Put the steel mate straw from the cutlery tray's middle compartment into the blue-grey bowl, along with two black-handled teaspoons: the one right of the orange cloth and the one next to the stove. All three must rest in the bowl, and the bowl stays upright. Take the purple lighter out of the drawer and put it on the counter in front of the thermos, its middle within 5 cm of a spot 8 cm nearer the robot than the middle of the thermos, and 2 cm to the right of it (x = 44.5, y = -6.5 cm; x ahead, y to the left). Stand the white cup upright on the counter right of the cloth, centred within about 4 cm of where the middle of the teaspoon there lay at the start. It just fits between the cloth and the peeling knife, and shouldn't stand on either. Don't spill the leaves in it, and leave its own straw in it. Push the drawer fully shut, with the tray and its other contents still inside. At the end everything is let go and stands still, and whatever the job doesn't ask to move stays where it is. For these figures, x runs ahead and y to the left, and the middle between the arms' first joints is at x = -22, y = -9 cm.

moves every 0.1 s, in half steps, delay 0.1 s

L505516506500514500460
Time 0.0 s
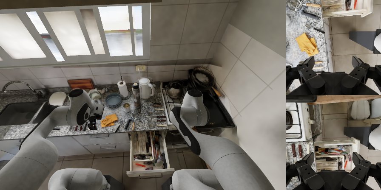C548 R565697346502600496502496400085e564608232 L416690352500600503498503400085e412609232

L509530516500528500460
L515548524498542501460
L519566527498550501463
L520576530496554502478
L518580531495556502489
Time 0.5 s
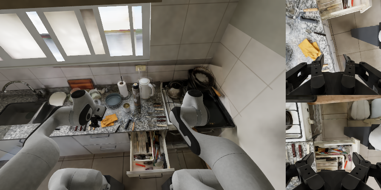C548 R565697346502600496502496400085e564608232 L418694355501600505479505402038e411608234

L516578530495556502500
L515576533495558502500
L514576531497558503500
L514576531497558503500
L516576530497556503500
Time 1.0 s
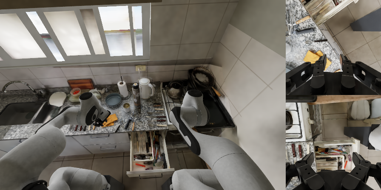C548 R565697346502600496502496400085e564608232 L422706361502600504447504415032e409604246

L515574528497556503500
L516574530497556503500
L514574531497558503500
L514574531497558503500
L513574534495558504500
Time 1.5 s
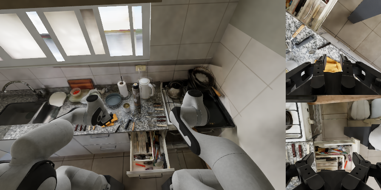C548 R565697346502600496502496400085e564608232 L426717366502600503421504439032e409601259

L514572536495556504500
L515572537495556504500
L515572539497556503500
L516572541497556503500
L518572540497556503500
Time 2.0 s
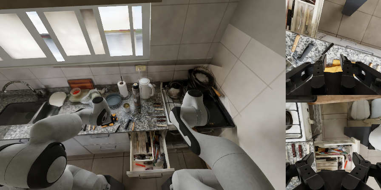C548 R565697346502600496502496400085e564608232 L429729371502600502405502470032e411601272

L518572540497556503500
L520572539496556502500
L520574539496554502500
L519572538496552500500
L518566536496546500500
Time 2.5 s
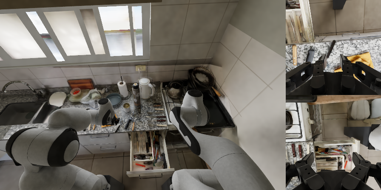C548 R565697346502600496502496400085e564608232 L431739376500600501400500505032e415603286

L518558531497538499500
L517548528497532499500
L516542521497526499500
L516536517497522499500
L514532516499520498500
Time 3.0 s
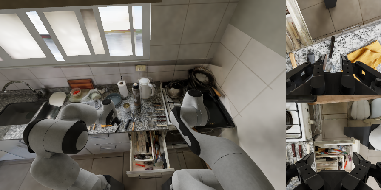C548 R565697346502600496502496400085e564608232 L433747380499600500404499527032e419606296

L513526514499516498500
L510526513499514498500
L510528513499514498500
L510528513499514498500
L509526511497512499500
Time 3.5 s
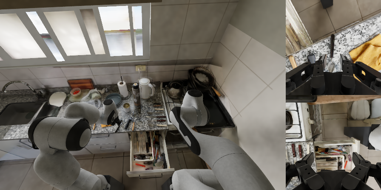C548 R565697346502600496502496400085e564608232 L434750382499600501407499536032e420607299

L507522510497508499500
L506518508
L503516507
L502514505
L502514505
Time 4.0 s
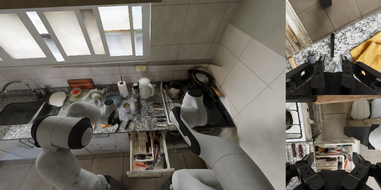C548 R565697346502600496502496400085e564608232 L435751382499600500408499539032e421608300

L502514505
L502510504
L502506504
hold
hold
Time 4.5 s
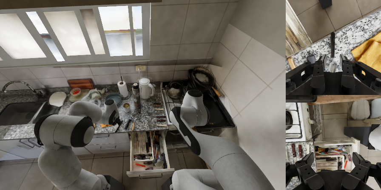C548 R565697346502600496502496400085e564608232 L436753383499600499409500540032e422609302

L497496499
L497496499
L499496498
L501496497
L501496497
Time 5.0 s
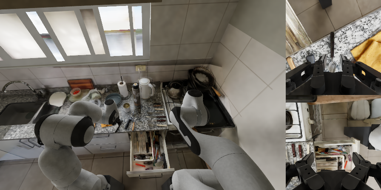C548 R565697346502600496502496400085e564608232 L435753383500600499408500540032e422610303

L501496497
L501496497
L501496497
L501514497
L501530497
L501548497
L500562496500502500500
L498558496
L498554495
L498546496
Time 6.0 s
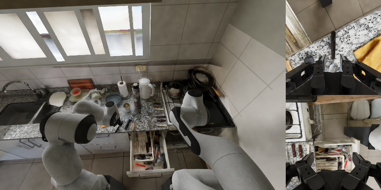C548 R565697346502600496502496400085e564608232 L436759383500600500409500541032e423611307

L497534499e491516528
L498530501e488514527
L496528502
L493526503
L495528502
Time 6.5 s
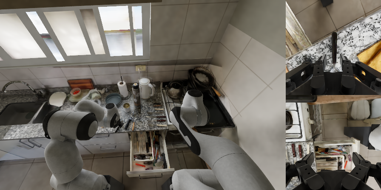C548 R565697346502600496502496400085e564608232 L436763382502600500409502541032e422613310

L498530501
L498526501
L498522501
L497518503e490510517
L497514503e491508515
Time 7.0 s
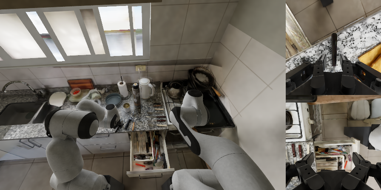C548 R565697346502600496502496400085e564608232 L436766382501600500409501541032e422615312

L498512505
L498504505
L497500503
L497500503498500501468
L497500503498500501468
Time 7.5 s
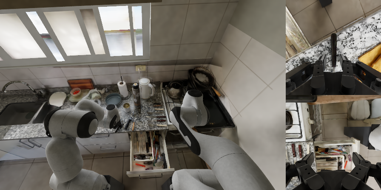C548 R565697346502600496502496400085e564608232 L436766382500600500409500541031e421615313

L497502503500500500469
L492498501498498501484
L493498499498500501490
L495498498498500501490
L495498498498500501490
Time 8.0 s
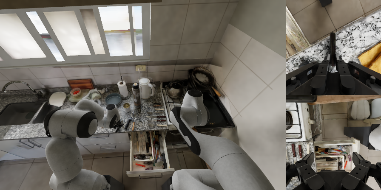C548 R565697346502600496502496400085e564608232 L436766383500600500409500541010e421615313

L497498497
L497498497
L497498497
L497498497
L497498497
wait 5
L496480502500494500490
L496462506500488500490
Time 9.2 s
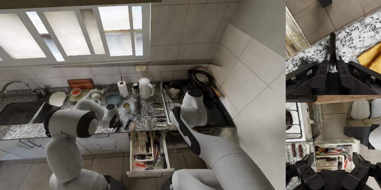C548 R565697346502600496502496400085e564608232 L435766383500600499409501541010e421614312

L491438515500478500490
L491414524502472499490
L488406541504466498490
L484408553504464498490
L478428564504462498490
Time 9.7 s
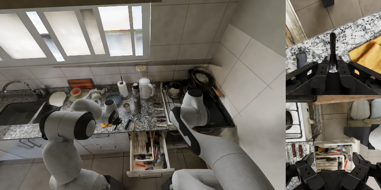C548 R565697346502600496502496400085e564608232 L432758388499600498404500529010e420613310

L475448572503464497490
L475466577503462497490
L476478583500462496490
L480490588500462496490
L483498595500462496490
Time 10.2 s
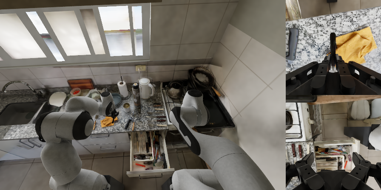C548 R565697346502600496502496400085e564608232 L424747402498600500400498505010e418613310

L485502599500472496490
L488504600499482494490
L488504602499490494490
L487502602501492493490
L487502604501496493490
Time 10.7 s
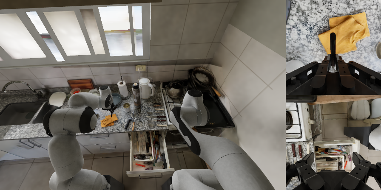C548 R565697346502600496502496400085e564608232 L418746416497600499400497494010e417618318

L489502603501498493490
L492502604501500493490
L493504606501500493490
L494504608502502490490
L494504610502502490490
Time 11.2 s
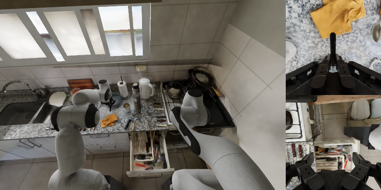C548 R565697346502600496502496400085e564608232 L411746432496600499400496492010e416628328

L493504611502502490490
L493504611502502490490
L495504612502502490490
L498504613502502490490
L501516609502504490490
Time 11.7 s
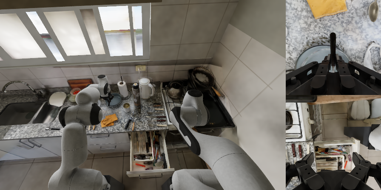C548 R565697346502600496502496400085e564608232 L405746449496600498400496491010e413641338

L506526601504504489490
L514526579504504489490
L522536558506504489490
L527538541506504489490
L530534528506504489490
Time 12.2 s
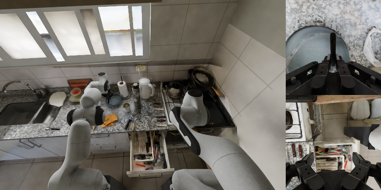C548 R565697346502600496502496400085e564608232 L401752461495600497401495491010e411658346

L531526521506504489490
L531520519506504489490
L529514520506504489490
L529512520508504488490
L529508522508504488490
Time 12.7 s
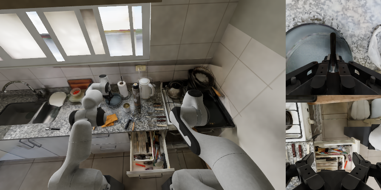C548 R565697346502600496502496400085e564608232 L401757460495600496400495492010e411663347

L531510519508502488490
L530510517508502488490
L529510516508502488490
L529506516508502488490
L529502516506502489490
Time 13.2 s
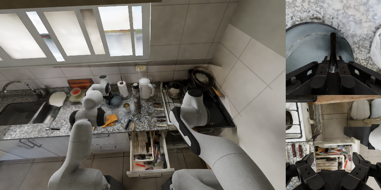C548 R565697346502600496502496400085e564608232 L401760461496600496400495491010e411664347

L531500515506504489515
L531498515506504489515
L529496516507504490515
L529496516507502490507
L524498514507502490500
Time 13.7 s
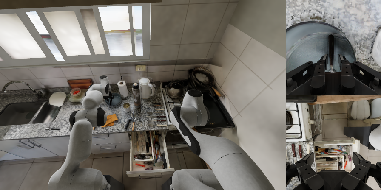C548 R565697346502600496502496400085e564608232 L402760461497600497400497492025e411664347

L517498508504502494500
L508500503
hold
hold
hold
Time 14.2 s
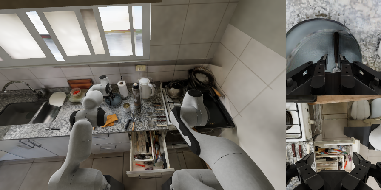C548 R565697346502600496502496400085e564608232 L405760463500600500400500493025e411663347

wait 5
L499482498
L499462498
L501436497
L503410497
L515396485498500501540
L527392473496500500540
L548410455496500500540
L563430441494500501540
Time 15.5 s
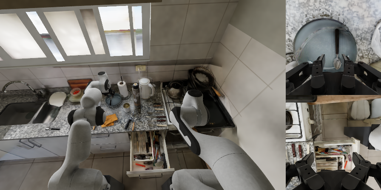C548 R565697346502600496502496400085e564608232 L406747464501600502400501493044e412657345

L577454428495498502535
L582470424495496502523
L581482422495494504511
L579486421495494504500
L576486424497494503500
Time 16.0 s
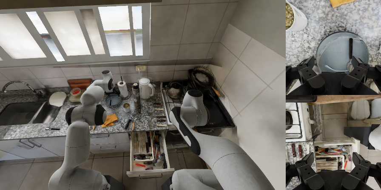C548 R565697346502600496502496400085e564608232 L422741455502600500400502495085e418644340

L572482426497494503500
L570480427500494504500
L570480427500494504500
L570480427500494504500
L567482429498494505500
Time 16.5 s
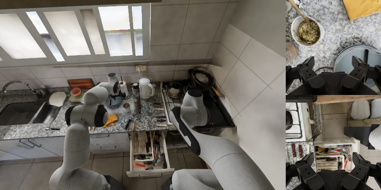C548 R565697346502600496502496400085e564608232 L436741447503600500400503495085e423637335

L545482443499496507500
L535488451501496506500
L528492459501496506500
L524494461501494506500
L515492469501494506500
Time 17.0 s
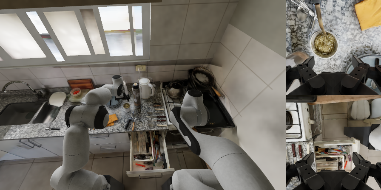C548 R565697346502600496502496400085e564608232 L447742439503600499400503495085e426632331

L514492472501496506500
L510492474501496506500
L511492475501496508500
L511494475501496508500
L507490477501496508500
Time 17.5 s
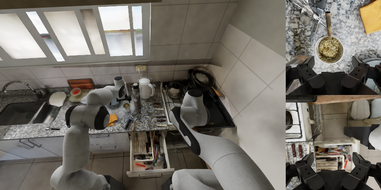C548 R565697346502600496502496400085e564608232 L450743437503600499400503494085e428632330

L505490478501496508500
L504490479501496508500
L502490479501496508500
L501488482501496508500
L497486484501496508500
